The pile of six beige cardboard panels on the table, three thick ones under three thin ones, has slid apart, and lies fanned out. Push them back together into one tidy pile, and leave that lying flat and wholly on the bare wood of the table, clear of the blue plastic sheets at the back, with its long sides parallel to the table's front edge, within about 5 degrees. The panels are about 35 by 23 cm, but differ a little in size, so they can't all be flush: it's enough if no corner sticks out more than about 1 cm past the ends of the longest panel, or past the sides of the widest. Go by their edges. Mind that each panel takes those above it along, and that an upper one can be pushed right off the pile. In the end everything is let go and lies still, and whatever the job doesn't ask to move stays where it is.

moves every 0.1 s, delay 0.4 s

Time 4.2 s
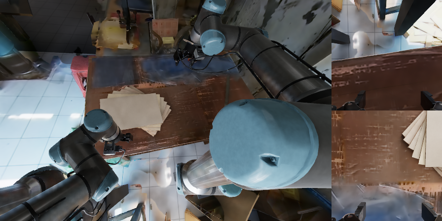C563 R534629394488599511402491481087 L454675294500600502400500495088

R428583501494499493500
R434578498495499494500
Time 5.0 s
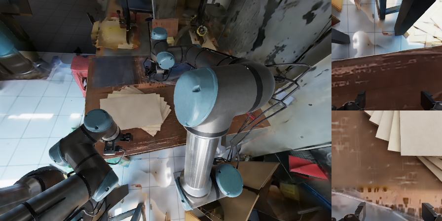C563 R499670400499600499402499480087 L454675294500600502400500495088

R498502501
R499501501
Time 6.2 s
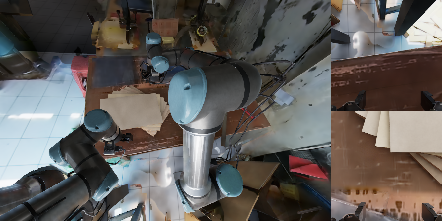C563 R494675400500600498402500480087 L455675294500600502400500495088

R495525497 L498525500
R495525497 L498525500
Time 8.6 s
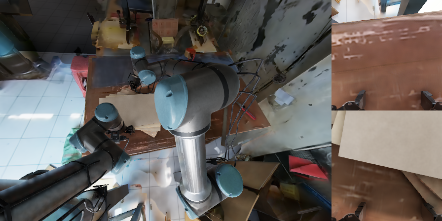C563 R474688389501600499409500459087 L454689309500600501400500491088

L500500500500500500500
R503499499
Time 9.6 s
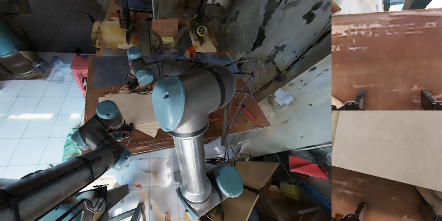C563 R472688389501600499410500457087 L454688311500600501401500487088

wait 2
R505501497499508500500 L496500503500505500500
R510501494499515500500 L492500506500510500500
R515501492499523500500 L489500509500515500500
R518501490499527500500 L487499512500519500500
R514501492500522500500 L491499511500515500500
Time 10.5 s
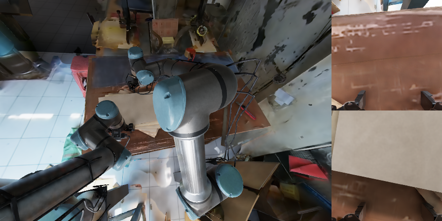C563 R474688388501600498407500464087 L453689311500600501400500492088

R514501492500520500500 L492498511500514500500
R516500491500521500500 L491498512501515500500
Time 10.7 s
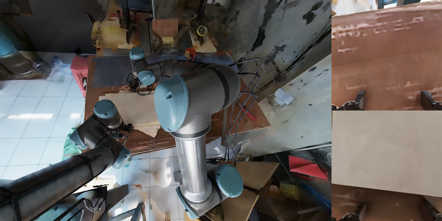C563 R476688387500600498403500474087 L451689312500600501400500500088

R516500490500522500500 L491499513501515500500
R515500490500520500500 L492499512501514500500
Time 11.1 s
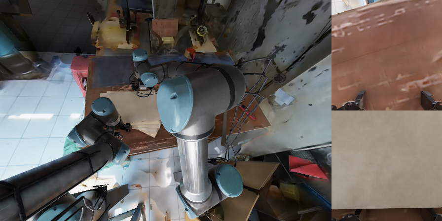C563 R479688385500600498400500492087 L449689314500600501401500512088

R518500488500522500500 L492498514500514500500
R518500486500521500500 L493498514500514499500
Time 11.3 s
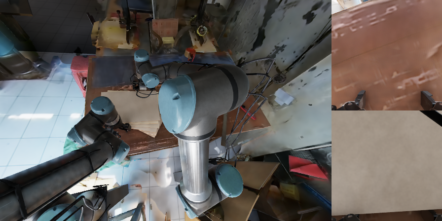C563 R481688383500600498400500501087 L448689315500600501402500518088

R518500486500519500500 L494498514500513499500
R518500485500518500500 L495498514500512499500
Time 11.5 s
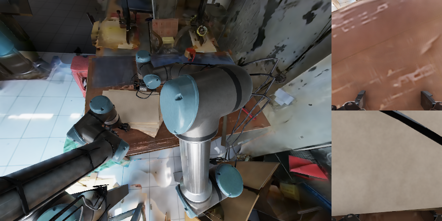C563 R483688383500600498400500508087 L447689316500600501403500523088

R518501485500516500500 L495499514501511500500
R515501487500513500500 L496499512501509500500
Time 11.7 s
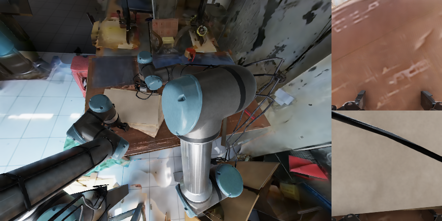C563 R485688381500600498401500517087 L446689318500600501404499528088

R514501488500511500500 L498499511501508500500
R513500488500509500500 L499498510501506500500
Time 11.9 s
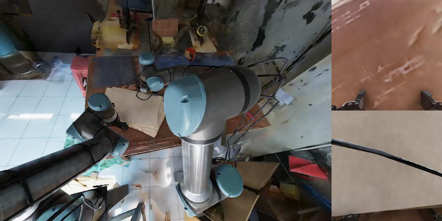C563 R487688379500600498403500525087 L445689319500600501406500534088

R512500489500508500500 L500498510501505500500
R511500489500507500500 L500498509501505500500
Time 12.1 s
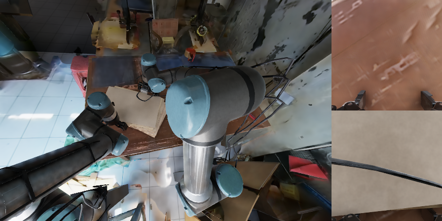C563 R489688378499600498405500532087 L444689320500600501408500538088

R510500490500507500500 L500498509500504500500
R509500491500506500500 L501498508500504500500
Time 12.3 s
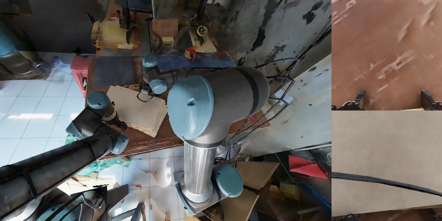C563 R491688376499600498407500537087 L443689321500600501409500542088

R509500491500506500500 L501498508500504499500
R508500492500505500500 L501499507500503499500
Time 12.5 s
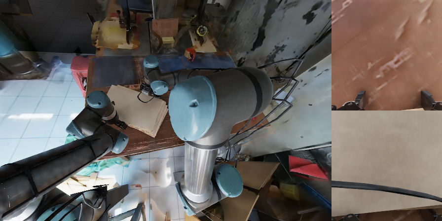C563 R493688375499600498408500539087 L443689322500600501410500543088

R507501493500504500500 L501499507
R506501493500504500500 L501499506501502500500
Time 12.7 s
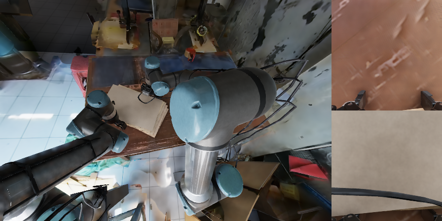C563 R494688373499600498409500543087 L443689322500600501411500545088

R506501494500503500500 L501498506501502500500
R505500494500503500500 L501498506
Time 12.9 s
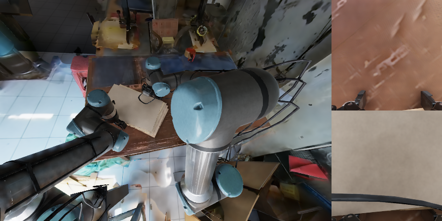C563 R495688372499600498410500544087 L443689323500600501411500546088

R505500495 L502498506501502500500
R504500495500502500500 L502498506
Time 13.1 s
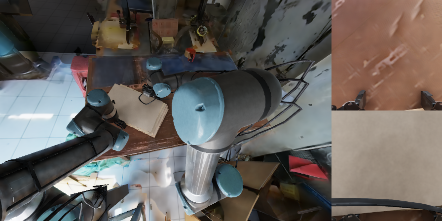C563 R496688372499600498411500546087 L443689323500600501412500547088

R504501496 L502498506
R503501496500502500500 L502498505501502499500
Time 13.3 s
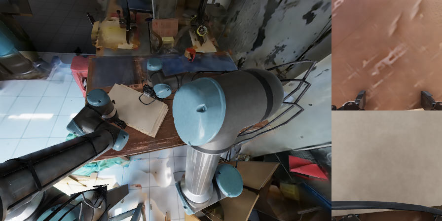C563 R497688371499600498412500547087 L443689323500600501412500548088

R503501497 L501498505
R502501497 L501499504
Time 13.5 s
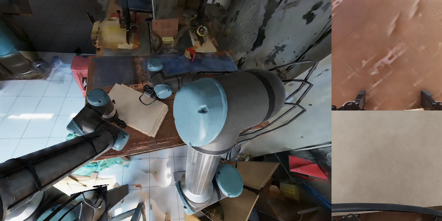C563 R497688370499600498412500548087 L443689324500600501413500549088

R502501496500502500500 L502499504
R502501496 L502499503
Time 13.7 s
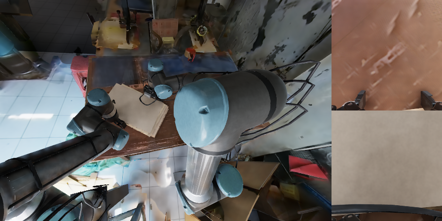C563 R498688370499600498413500549087 L443689324500600501413500549088

R503501496500503500500 L502499503500501500500
R503501496 L502499503
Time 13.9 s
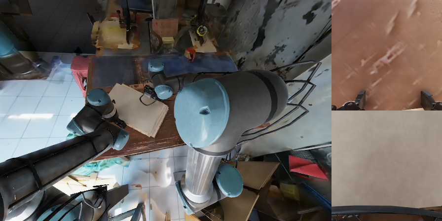C563 R498688370499600498413500549087 L443689324500600501413500550088

R503501496 L502499502
R503501496500503500500 L502499502500502500500
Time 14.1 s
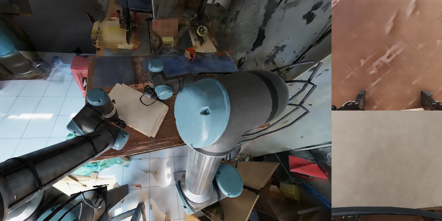C563 R498688369499600499413500550087 L443689324501600501413500550088

R503501496 L502498502
R502501497 L502498502
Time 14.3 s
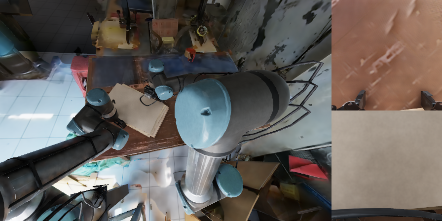C563 R499688369499600499414500551087 L443689324501600501414500550088

R501501497 L502498503
R501501498 L502498503
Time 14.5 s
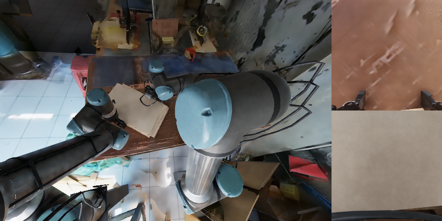C563 R499688369499600499414500552087 L443689324500600501414500551088

L502498503
L502498503
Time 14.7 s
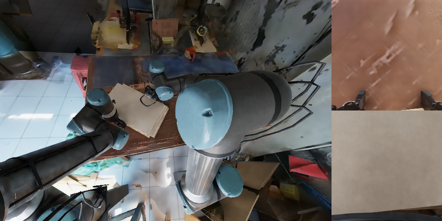C563 R499688368499600499415500552087 L443689324500600501414500551088

L502498503
L502499503
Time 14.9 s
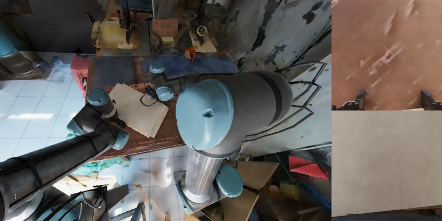C563 R499688368499600499415500553087 L443689324500600501414500552088

L502499503
L502499503
R496500504 L507499501
R492501508499499500500 L512499499
R488501513 L516499498
R485501516499498500500 L519499496
R487501515 L516499496
R485501514500496500500 L517499494500498500500
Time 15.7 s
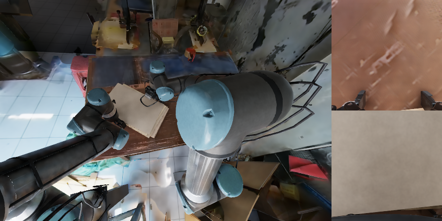C563 R499688368499600499415500553087 L443689324500600501414500552088

R483501513500495500500 L518500492500497500500
R481502512500493500500 L520500490500495500500
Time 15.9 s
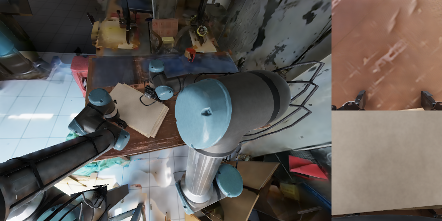C563 R498688370499600498415500553087 L445688324500600501415500552088

R479502512500492500500 L521500489500494500500
R480502511500492500500 L519500489500494500500
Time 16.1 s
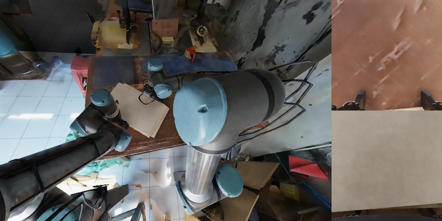C563 R497688371499600498415500552087 L447688324500600501414500552088

R479501509500491500500 L519500489500492500500
R478501508500491499500 L519500488500491500500
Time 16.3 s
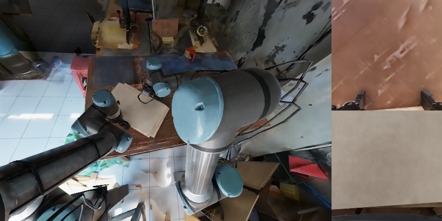C563 R495688373499600498414500551087 L449688323500600501414500551088

R477501507500490499500 L520500488500490500500
R477501507500489499500 L521500487500489500500
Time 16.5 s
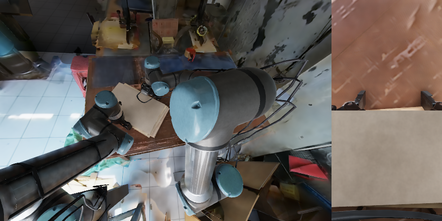C563 R492688375499600498412500547087 L452688321500600501412500548088

R476502506500489500500 L521500487500489500500
R476502505500488500500 L521500487500489500500
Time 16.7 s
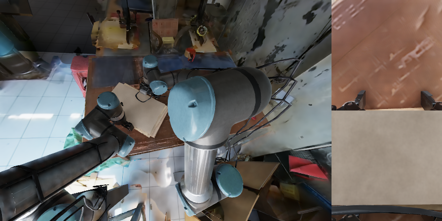C563 R489688376499600498410500544087 L454688320500600501411500546088

R476502505500488500500 L521500489500488500500
R475502504500487500500 L521500490500487500500
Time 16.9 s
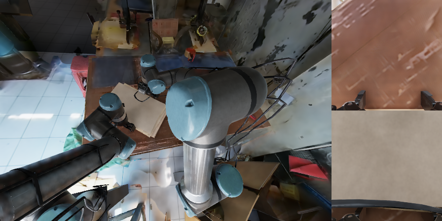C563 R487688377499600499409500541087 L457688319500600501409500542088

R475502504499486500500 L522501491500486500500
R474502503499486500500 L522501492500485500500
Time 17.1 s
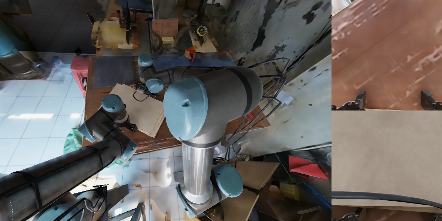C563 R484688377500600499407500536087 L459688317500600501407500538088

R478501503499488500500 L518500494500487500500
R478502501500487500500 L519500497501486500500
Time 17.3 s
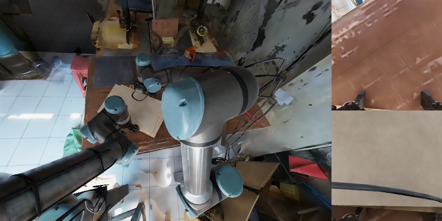C563 R481688378500600499405500532087 L462688316500600501406500533088

R477502501500486500500 L519500499501485500500
R476502501500484500500 L521500501501484500500
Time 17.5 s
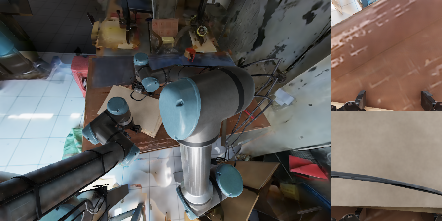C563 R479688379500600499404500528087 L464688315500600501404500529088

R477502500499484500500 L521499502501484500500
R476503499499483500500 L522499506501483500500
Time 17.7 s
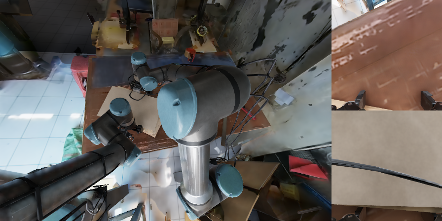C563 R477688379500600498403500522087 L466688314500600501403500523087

R476503498499482500500 L523498508500481500500
R475503497499481500500 L524499510500480500500
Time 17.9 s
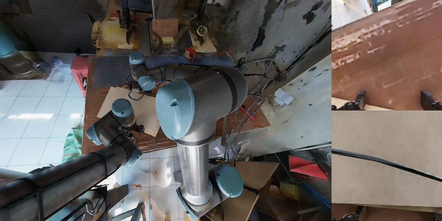C563 R473688380500600499401500516087 L468689313500600501401500516087

R479504496499484500500 L520498509500483499500
R500500500500500500500 L500500500500500500500
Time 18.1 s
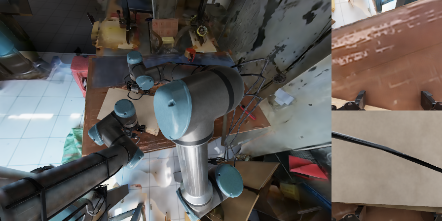C563 R471688380500600499401500511087 L470689313500600501401499511087

L500500500500500500500
R503500500 L494500497
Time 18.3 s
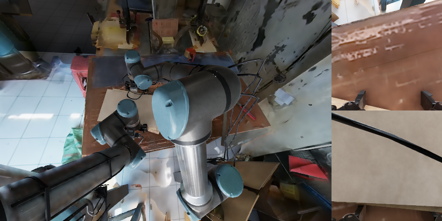C563 R469687381500600499400500504087 L473689314499600501400499503087

R503500500500503500500 L494501497
R503500501 L495501497
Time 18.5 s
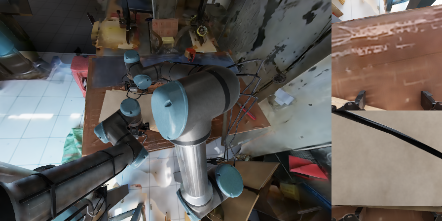C563 R468687381500600499400500502088 L475689314499600501400499497087

R502500501 L496500498
L498500499
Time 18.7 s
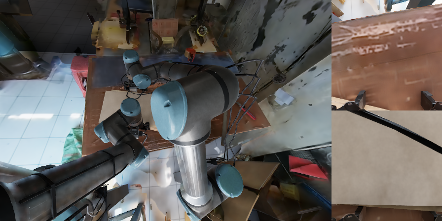C563 R468687381500600499400500501088 L475689314499600501400499498087

hold
hold
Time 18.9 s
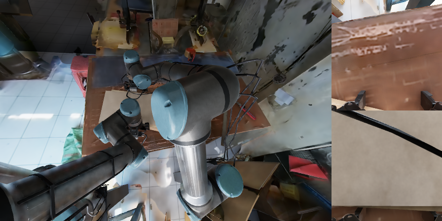C563 R468687381500600499400500503088 L474689314499600501400499498087

hold
hold
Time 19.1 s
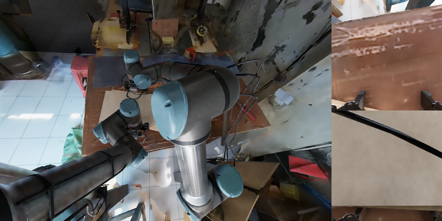C563 R468687381500600499400500503088 L474689314499600501400499498087

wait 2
R498500504499492500500 L495500500500505500500
R497501508499483500500 L491499499501510499500
R496502512499478500500 L491499500501512499500
R495504513499475500500 L492499501501513499500
R495505513499476500500 L497499503501510500500
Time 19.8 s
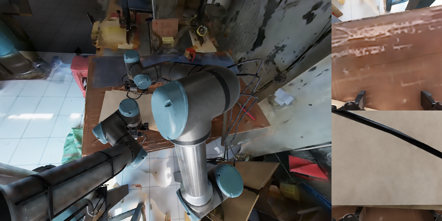C563 R469687381500600499400500503088 L474689314499600501400499497087

R495505512499478500500 L501499505500507500500
R495505509499483500500 L508499507500502500500
